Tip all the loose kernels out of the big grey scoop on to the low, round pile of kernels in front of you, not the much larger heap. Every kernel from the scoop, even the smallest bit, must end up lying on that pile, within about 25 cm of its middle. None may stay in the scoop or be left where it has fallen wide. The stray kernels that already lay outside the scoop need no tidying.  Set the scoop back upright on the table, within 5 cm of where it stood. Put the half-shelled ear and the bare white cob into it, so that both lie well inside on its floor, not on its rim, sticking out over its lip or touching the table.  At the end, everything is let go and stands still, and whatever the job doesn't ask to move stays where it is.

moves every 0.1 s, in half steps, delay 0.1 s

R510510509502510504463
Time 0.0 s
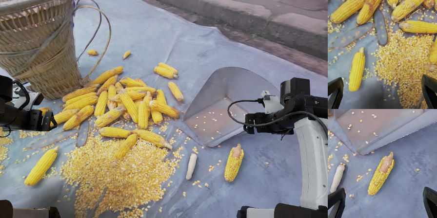C546 R590623348500588548600500499098 L391625350498588548600503499098

R519520521504518510463
R534532534509532516483
R538538540513540519500
R540544540513546525500
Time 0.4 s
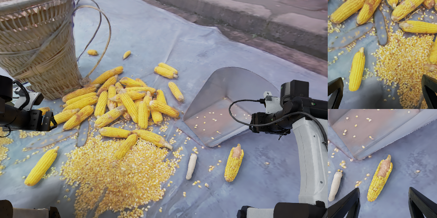C546 R594627352503586551599503489062 L391625350498588548600503499098

R538544540513548527500
R540542540513548529500
R538544542513548529500
R540546542511550529500
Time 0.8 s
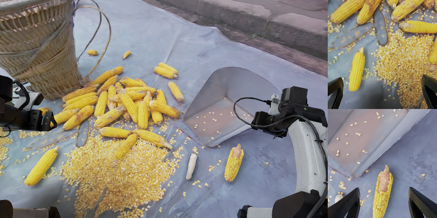C546 R602635359507583556593515467062 L391625350498588548600503499098

R540544542511550529500
R542544542513550529500
R544546542513552529500
R529530527509538524500
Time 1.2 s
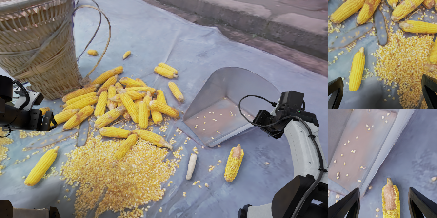C546 R609643367511579560580528448062 L391625350498588548600503499098

R527528523507534522500
R531522524511534517500
R533526526511534515500
R523522515505526514500
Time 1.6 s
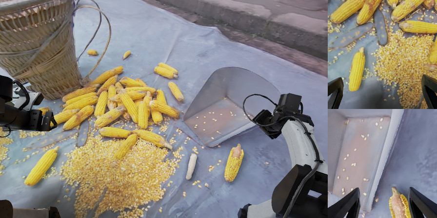C546 R613648371514578562567538437062 L391625350498588548600503499098

R521516513505522512500
R525510513506520508500
R525512513504520508500
R523514511502518506500
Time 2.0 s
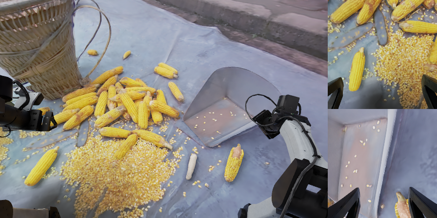C546 R615651374515577562559544432062 L391625350498588548600503499098

R523512511504518506500
R525510511504518504500
R524510509504518504500
R522510507502516504500
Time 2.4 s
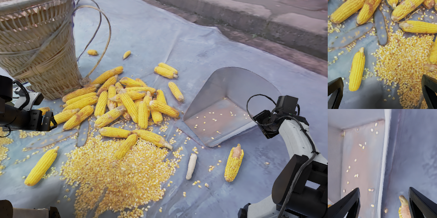C546 R616653375516577562553547429062 L391625350498588548600503499098

R518506503502512502500
R516502501502510500500
R516500501502508498500
R516500499502506498500
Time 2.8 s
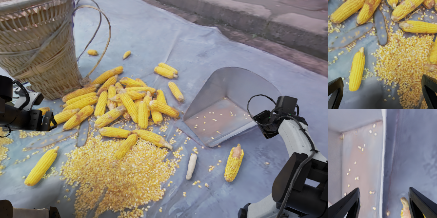C546 R617654376516577562550548428062 L391625350498588548600503499098

R514498499502506498500
R510500500
R506500500
R504500500
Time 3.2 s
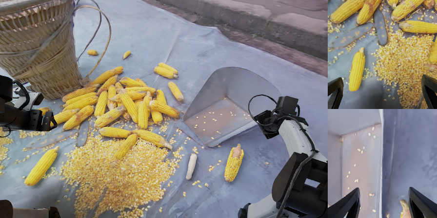C546 R618654376518576562548548427062 L391625350498588548600503499098

hold
hold
hold
hold
R507520518500500500483
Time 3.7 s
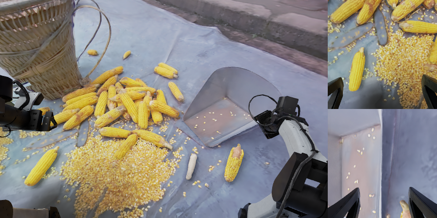C546 R619654376519576562548548427062 L391625350498588548600503499098

R514538535500500500483
R518558543496500502492
R514560539
R512544537
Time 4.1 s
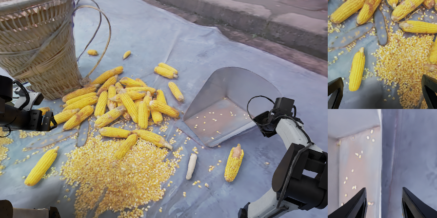C546 R621661382519576562548548426045 L391625350498588548600503499098

R507524530
R507514526
R505508528
R505506528
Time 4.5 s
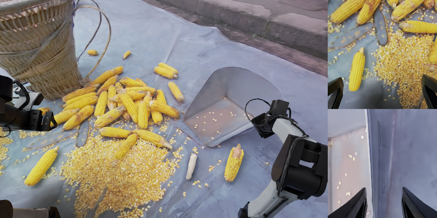C546 R623669385518578560547547425045 L391625350498588548600503499098

R503502526
R503496526
R503492526506498498500
R503490528506498496500
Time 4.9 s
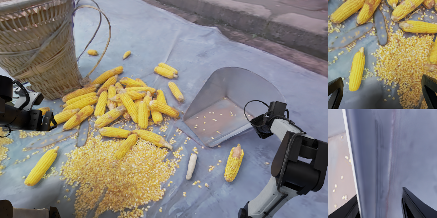C546 R624673387518578560547546425045 L391625350498588548600503499098

R501490528506498498500
R501488526506498498500
R501482524506498498500
R499476522506498498500
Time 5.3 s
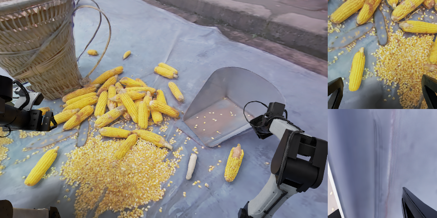C546 R625675388518578559546546424045 L391625350498588548600503499098

R499474522506498496500
R499474520506498496500
R501474520506498498500
R499480516506498498500
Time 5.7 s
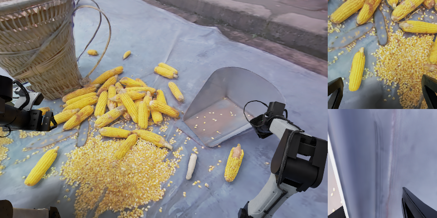C546 R625674389519578560547547425045 L391625350498588548600503499098

R496488508
R492498504
R494498502
R496498502
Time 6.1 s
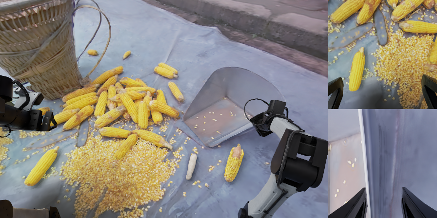C546 R625673390520577561547547426045 L391625350498588548600503499098

hold
hold
R498498500500498500460
R498498500500498500460
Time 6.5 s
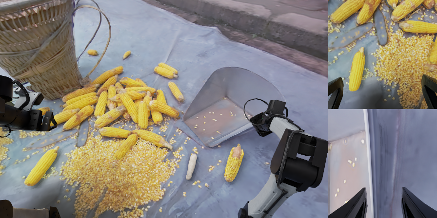C546 R625673390519577561547547426033 L391625350498588548600503499098

R498498502500500500480
R502504494
R502504494
R502504494
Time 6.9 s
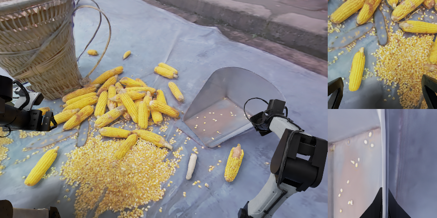C546 R625672391519576562546549426003 L391625350498588548600503499098

R504486492502498506498
R505468490507500514498
R505430488509498516498
R507394488511500515498
R508360492515500511498
R506336498520500505498
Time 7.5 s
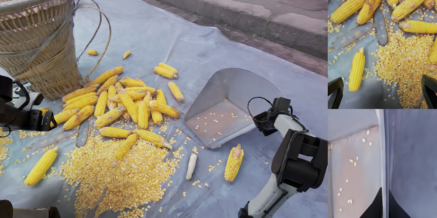C546 R626669387515581557544546423003 L391625350498588548600503499098

R504354510526500503498
R505344516532500500498
R505332512532502502498
R505342518536502502498
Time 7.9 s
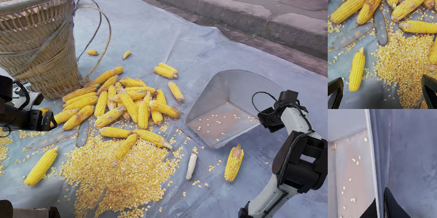C546 R627660384513585551544541420003 L391625350498588548600503499098

R503362530542500500498
R500376536544500502498
R496378536544500504498
R496378536544500504498
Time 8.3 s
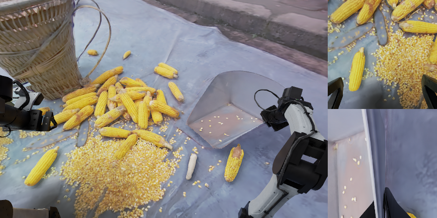C546 R628657382515586549544538419003 L391625350498588548600503499098

R496378536544502506498
R492382534542500506498
R486392531540500506498
R477412523532496508498
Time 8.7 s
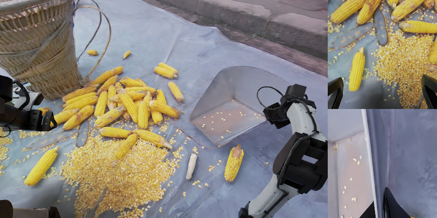C546 R631652384518582554543542420003 L391625350498588548600503499098

R469440514523492511498
R470474509513490511498
R476502507504490510498
R488518505498494506498
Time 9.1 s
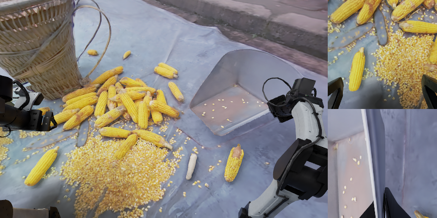C546 R628640386516575565542554427003 L391625350498588548600503499098

R496520502
R500520500
R500520500
R500520500
R502520500
R502520500
R502518500
R502518500
R502518498
R502518500
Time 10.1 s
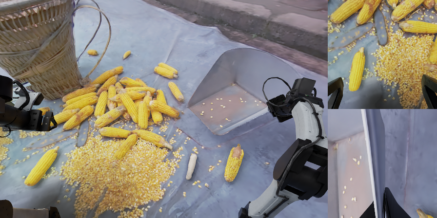C546 R627640386514574565543555428003 L391625350498588548600503499098

R502516500
R502512500
R500506500
hold
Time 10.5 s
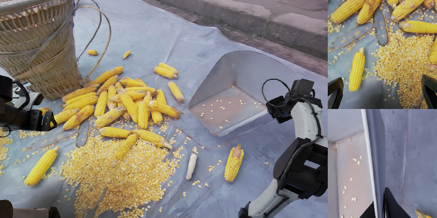C546 R628642386514576564542554427003 L391625350498588548600503499098

hold
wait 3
R480490493502498500498
R457484486502496498498
R433474477504494496498
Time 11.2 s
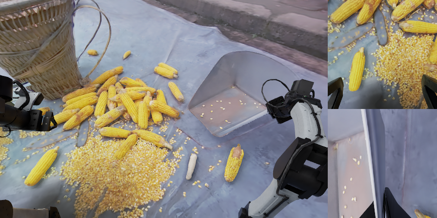C546 R627643386514576563542553427003 L391625350498588548600503499098

R412452468508492492498
R416432470514492491498
R418416470520494491498
R422416466520496491498
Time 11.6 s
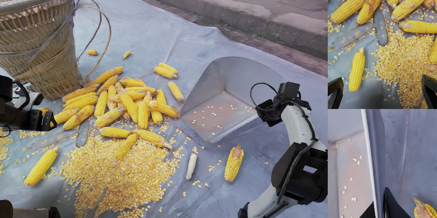C546 R615645384511578562548550428003 L391625350498588548600503499098

R424426462516500491498
R450444470512504491498
R452456470510504492498
R448462465508506492498
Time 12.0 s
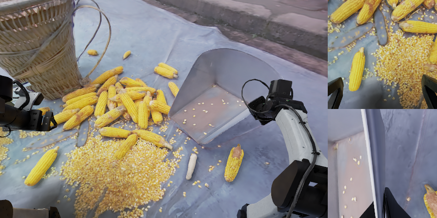C546 R602637381509573568554554435003 L391625350498588548600503499098

R438458461507508490498
R458456468508508492498
R455452472512508491498
R453452472514508491498
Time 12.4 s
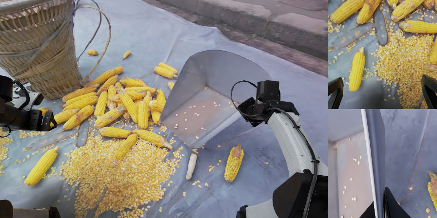C546 R591636378508574567558552437003 L391625350498588548600503499098

R442454469513510489498
R467458474512512491498
R465462476512512491498
R463464478512514491498
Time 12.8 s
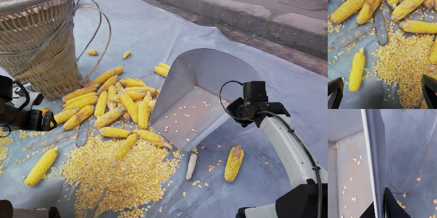C546 R578634376505572569562552441003 L391625350498588548600503499098

R455464478513516489498
R477462481513518489498
R477462483516518491498
R475462487515520489498
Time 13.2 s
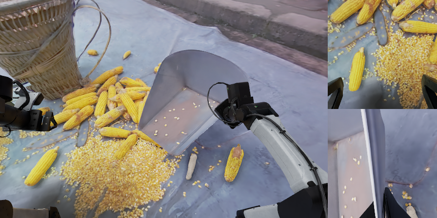C546 R565634374502572569566551445003 L391625350498588548600503499098

R465462490517520487498
R460464494517520487498
R456466502517520489498
R466468510517522489498
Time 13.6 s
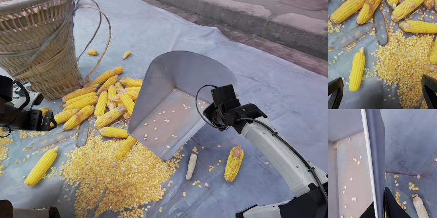C546 R552634371499572570568551448003 L391625350498588548600503499098

R471464515519524487498
R469452520525526485498
R487438523529528487498
R487434523533528486498
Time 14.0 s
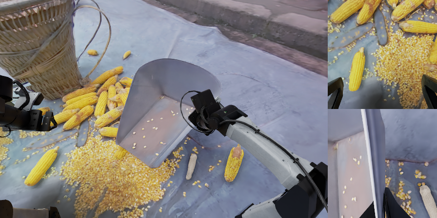C546 R539639369497575567572548450003 L391625350498588548600503499098

R487434519535528486498
R491438516537530482498
R499442514539530480498
R515432517541532480498
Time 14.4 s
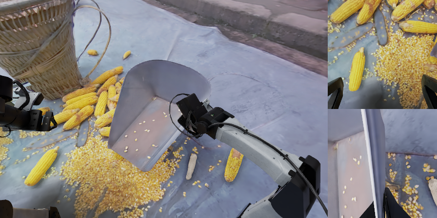C546 R529640367497573568575547453003 L391625350498588548600503499098

R529426521543534482498
R541424524543536482498
R545422526543536482498
R547422526541536482498
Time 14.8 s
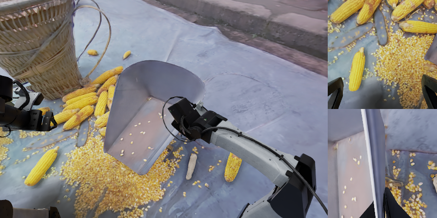C546 R524640365497570571577547456003 L391625350498588548600503499098

R547424524541536482498
R547424522539536482498
R547422522539536482498
R547422524539536484498
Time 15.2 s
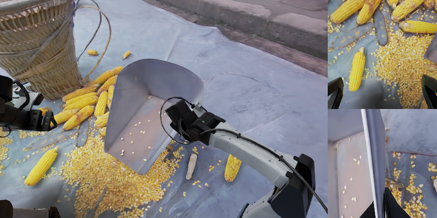C546 R523639364499568573578546458003 L391625350498588548600503499098

R547420524539536484498
R549418526541536484498
R549416526541536484498
R549414526541536486498
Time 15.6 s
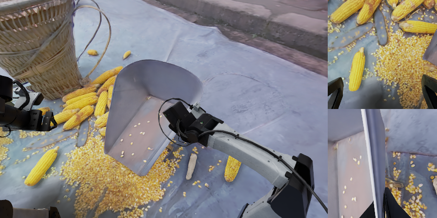C546 R522639363500567574579545459003 L391625350498588548600503499098

R549412526541536486498
R549412526541536486498
R549410524541536486498
R549410524543536486498
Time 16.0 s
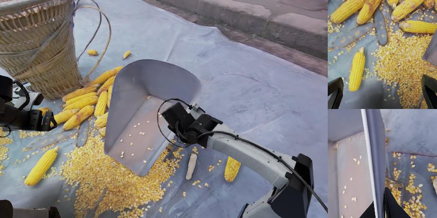C546 R521638362501566575580545460003 L391625350498588548600503499098

R549410526543536486498
R549410526543536486498
R549408526543538486498
R547404522545538484498
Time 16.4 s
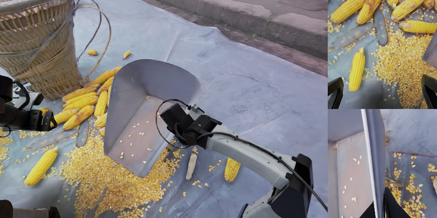C546 R520637362501565576581544461003 L391625350498588548600503499098

R545400520547538484498
R541396516549538482498
R539390514553538481498
R539386512555538479498
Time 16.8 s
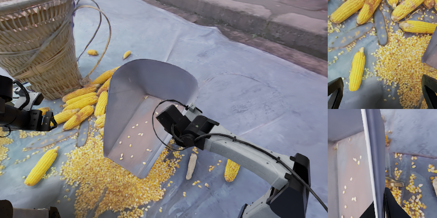C546 R518636360502563577583542463003 L391625350498588548600503499098

R539384510557538479498
R547390516555540483498
R555396523553542487498
R564402529550544490498
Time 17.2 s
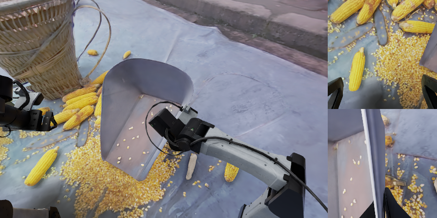C546 R514633357502560580586540467003 L391625350498588548600503499098

R566402529550544490498
R564404529550544490498
R562404529550542490498
R561408527548540490498
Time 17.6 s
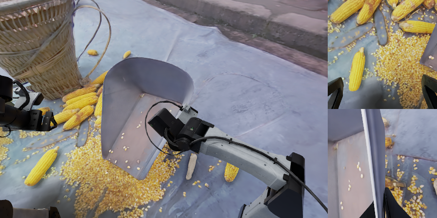C546 R514632357504559581585540466003 L391625350498588548600503499098

R561420525543538488498
R561434521539536484498
R559448517535532480498
R555456515531528478498
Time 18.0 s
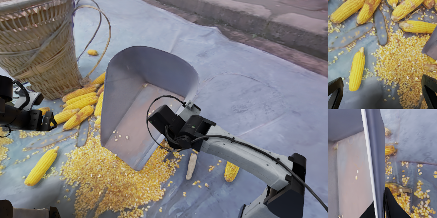C546 R515626359507553585581547464003 L391625350498588548600503499098

R549460514527524479498
R545466512523522481498
R541468510521518481498
R536472508519516483498
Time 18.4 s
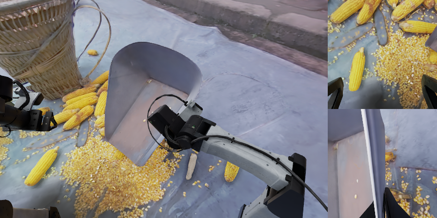C546 R517624360512549586581546463003 L391625350498588548600503499098

R532476508517516485498
R528478507515514487498
R524482505512512491498
R520486503510510494498
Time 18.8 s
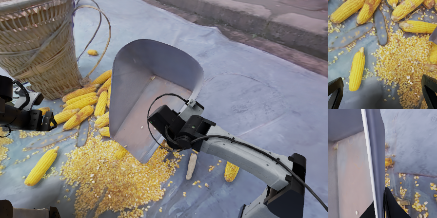C546 R519622360517544588581544462003 L391625350498588548600503499098

R514490503508506496498
R510494501504504496498
R508498500
R504502500
